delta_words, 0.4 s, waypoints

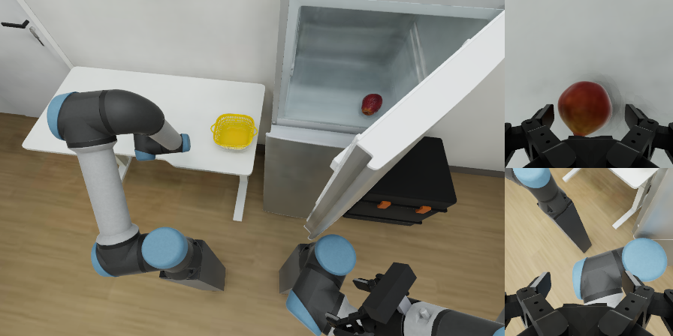R 179 575 7, -39 89 25, 74 14 66, 85. L -534 1054 763, -31 85 42, 82 46 -34, 84. Camera 1116, 0 88 47, 100 1 0

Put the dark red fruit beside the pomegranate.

R right 0 L right 56 up 78 near 40 tipaway 0 open 1
